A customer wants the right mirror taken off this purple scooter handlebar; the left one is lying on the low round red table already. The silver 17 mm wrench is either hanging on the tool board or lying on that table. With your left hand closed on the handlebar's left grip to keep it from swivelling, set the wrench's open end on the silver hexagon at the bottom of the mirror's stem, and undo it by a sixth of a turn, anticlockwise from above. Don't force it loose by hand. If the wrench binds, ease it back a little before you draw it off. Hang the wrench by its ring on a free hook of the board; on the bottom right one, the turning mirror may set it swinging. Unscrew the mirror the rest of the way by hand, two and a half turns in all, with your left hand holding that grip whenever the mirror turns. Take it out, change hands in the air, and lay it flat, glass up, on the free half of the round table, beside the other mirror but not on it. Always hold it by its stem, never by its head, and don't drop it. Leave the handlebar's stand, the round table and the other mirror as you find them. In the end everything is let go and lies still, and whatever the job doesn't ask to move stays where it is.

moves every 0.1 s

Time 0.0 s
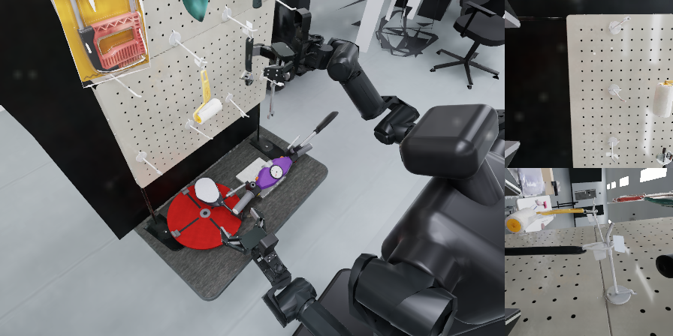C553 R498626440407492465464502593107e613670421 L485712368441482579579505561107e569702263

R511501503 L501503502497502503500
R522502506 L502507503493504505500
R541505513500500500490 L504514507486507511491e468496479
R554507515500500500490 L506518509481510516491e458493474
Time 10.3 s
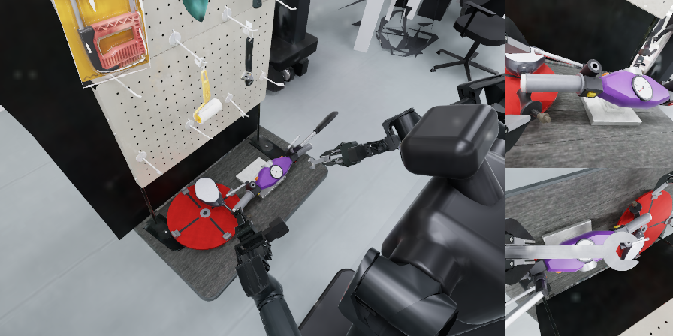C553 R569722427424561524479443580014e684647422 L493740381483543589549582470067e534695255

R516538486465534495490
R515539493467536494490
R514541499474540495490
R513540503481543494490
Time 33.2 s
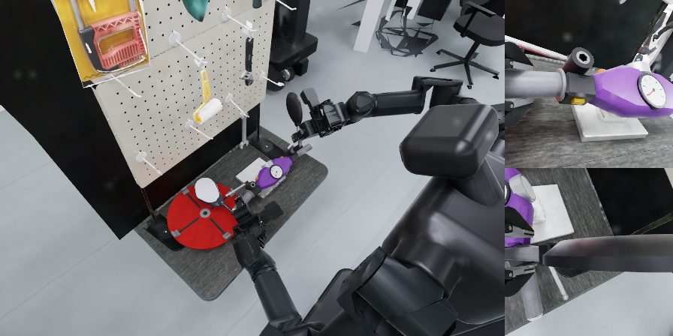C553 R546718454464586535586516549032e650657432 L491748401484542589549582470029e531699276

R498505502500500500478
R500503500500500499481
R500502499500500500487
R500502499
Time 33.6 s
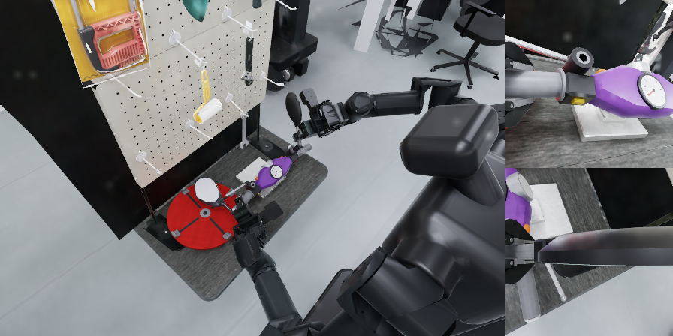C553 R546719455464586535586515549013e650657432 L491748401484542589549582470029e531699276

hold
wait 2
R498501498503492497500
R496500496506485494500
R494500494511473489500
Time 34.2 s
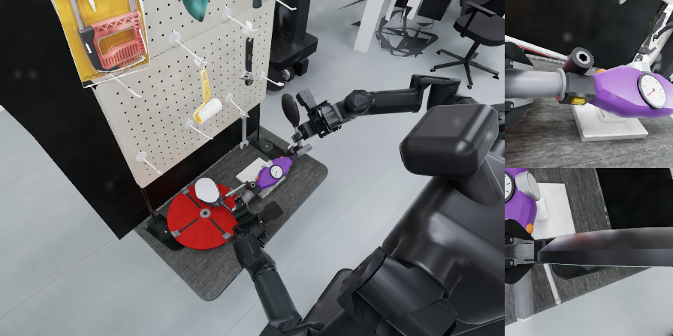C553 R545719454464586535580510559013e648656433 L491748401484542589549582470029e531699276

R492500491516463485500
R492501490517460484500
R493501490517461484500
R496502490517461484500
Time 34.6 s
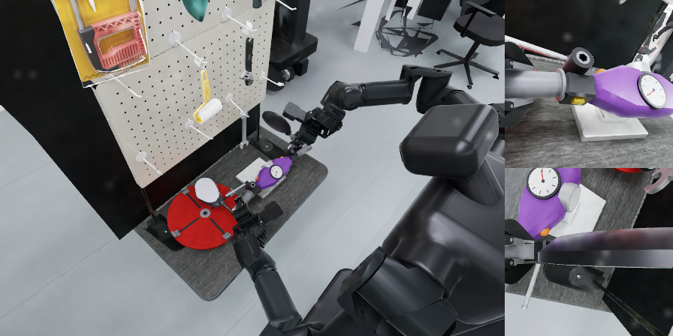C553 R542720449463586534527475593013e638650435 L491748401484542589549582470029e531699276

R498503489518460483500
R501504489518460483500
R503504489518460484500
R506505490518460484500
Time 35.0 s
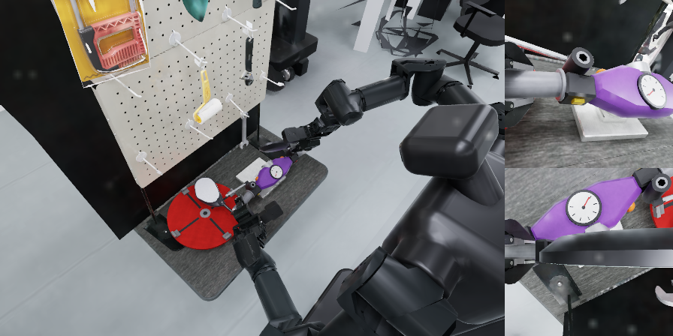C553 R542722444463587533464453581013e632641437 L491748401484542589549582470029e531699276

R507505491519460484500
R509505494519460484500
R511504496518459484500
R513504499518459484500
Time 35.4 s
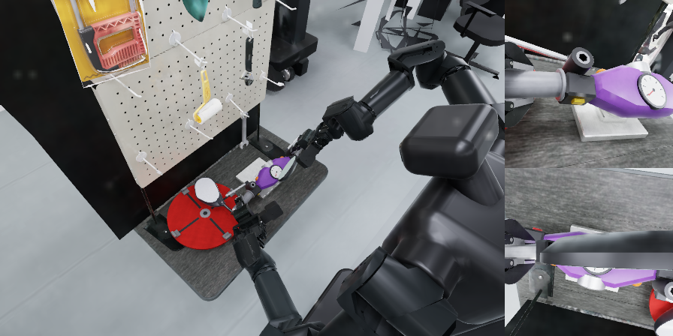C553 R545725441463587533418453532014e628627437 L491748401484542589549582470029e531699276

R513503501519460484500
R512502504519460484500
R512501505519460484500
R512500508518460485500
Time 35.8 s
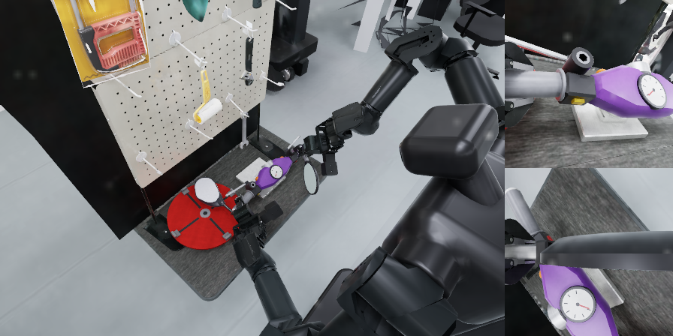C553 R550727441463587533409474468014e622613434 L491748401484542589549582470029e531699276

R511499509518460485500
R509498511518460485500
R508497512518460484507
R506496514518460485500
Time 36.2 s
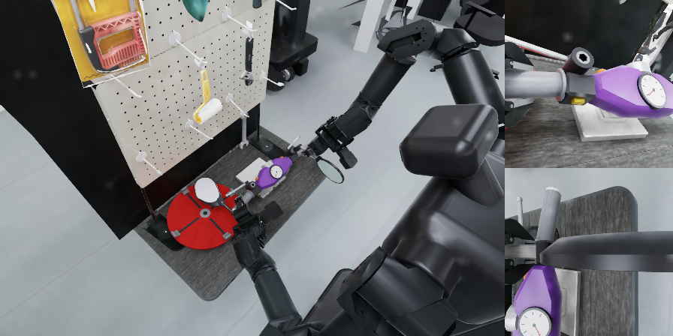C553 R554727443464587532436502423014e613603428 L491748401484542589549582470029e531699276

R505495514518460485500e488487489
R503494515518460485500e492491492
R500493514517461485500
R497493513518460485500
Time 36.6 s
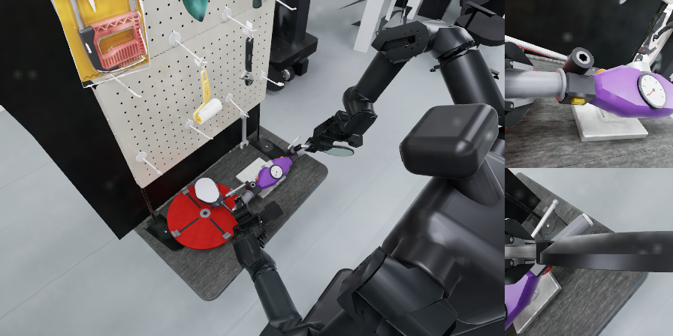C553 R556726449464587533502536407014e606597422 L491748401484542589549582470029e531699276

R496492513518460485500e487493488
R495492512517460485500e493496492
R493492510516461485500
R491492508517461485500
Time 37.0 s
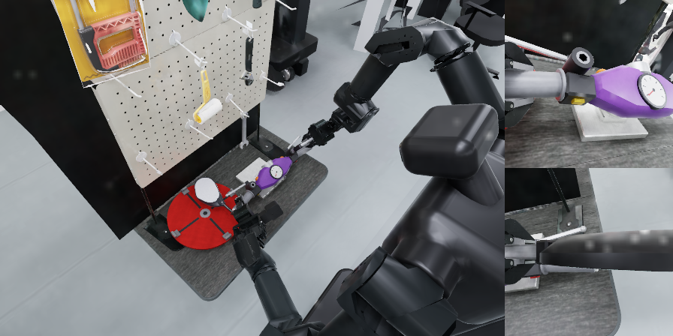C553 R555723453464587533560549437014e599595416 L491748401484542589549582470029e531699276

R490492507518460484500e487496487
R492494505514469488500e496498496
R493495503509478492500
R496497501505489496532
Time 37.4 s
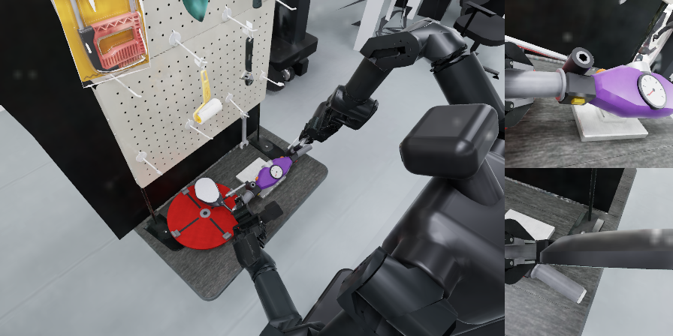C553 R552721455464587534586545476018e596594413 L491748401484542589549582470029e531699276

R498498501502497499532e502500501
R500500501500500500522e504500504
R500501499499500500506
hold
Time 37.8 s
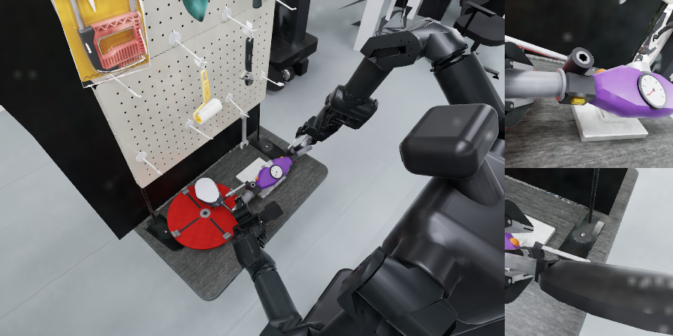C553 R552721455464587534587545478044e596594413 L491748401484542589549582470029e531699276

hold
hold
R503491492499503501500
R507481484498505502500
R504483481492519508500e530487514
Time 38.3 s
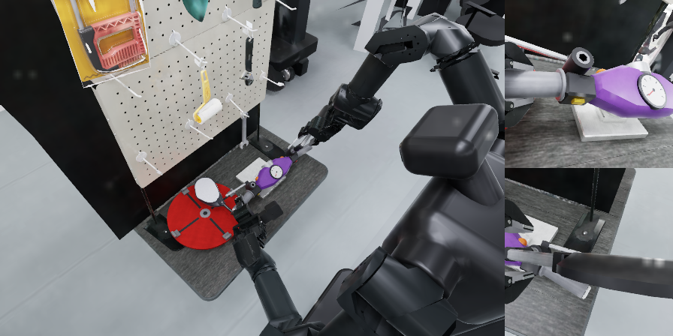C553 R554717451465587535583546469044e599591413 L491748401484542589549582470029e531699276

R502490483486534514500e540499528
R494497481480543518500
R489499484479546520500
R491500492480547520500e535523530
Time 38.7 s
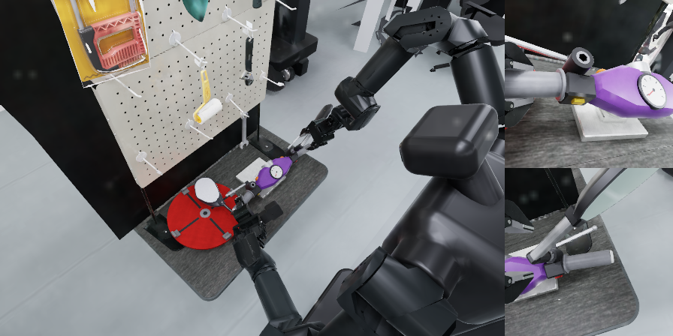C553 R552715446465587535541548422044e611592422 L491748401484542589549582470029e531699276

R497501497479547519500e539527530
R498502498478548520500
R499501499479548520500
R501502499479548519500
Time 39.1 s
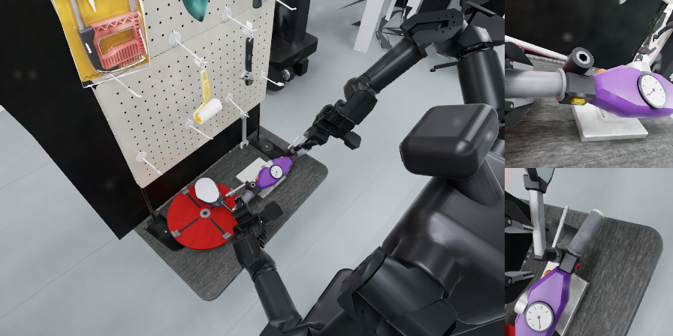C553 R551714446464587534458517411044e628604433 L491748401484542589549582470029e531699276

R501502498479548519500
R501503496479547519500
R502504495478547519500
R502504495478547519500
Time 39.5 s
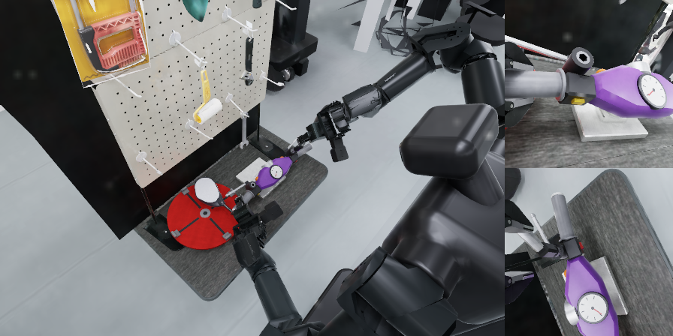C553 R551714447463586535410477463044e641618437 L491748401484542589549582470029e531699276

R502503496479547519500
R501503494479547519500e512541502
R501504493478547519500e506544501
R500504492478547520500
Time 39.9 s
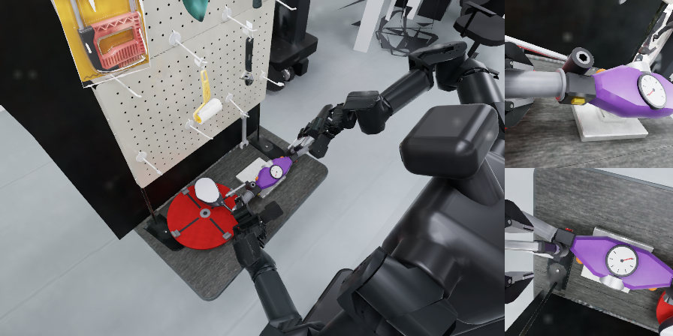C553 R552715447463586536422450538044e644634438 L491748401484542589549582470029e531699276

R499502494479547519500
R498502494478547519500
R498503495478548520500
R501504496476553522500e494579471
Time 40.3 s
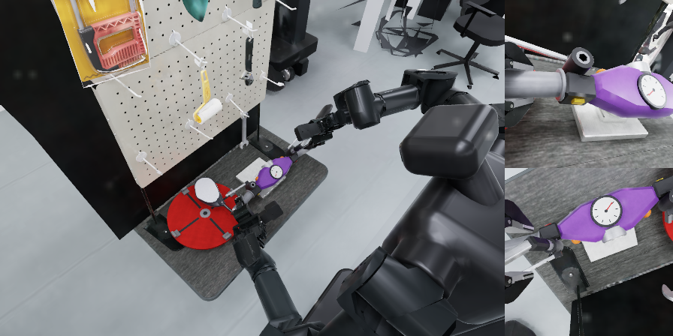C553 R550714446462585537471451582044e643654434 L491748401484542589549582470029e531699276

R504506496472559524500e494578463
R508504498468566525500e502572460
R511503499464574528500e515567458
R515503502460582530500e525563454
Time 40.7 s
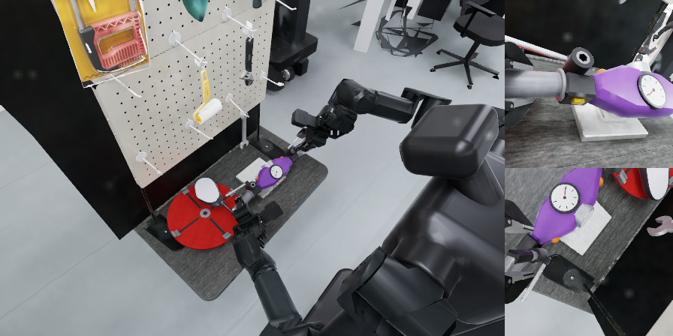C553 R545713443456582537525472593044e642671425 L491748401484542589549582470029e531699276

R523506506457587528500e530562448
R529513508455586525500e527559443
R528519503459576522500e518553440
R519515497466565521500e504547439
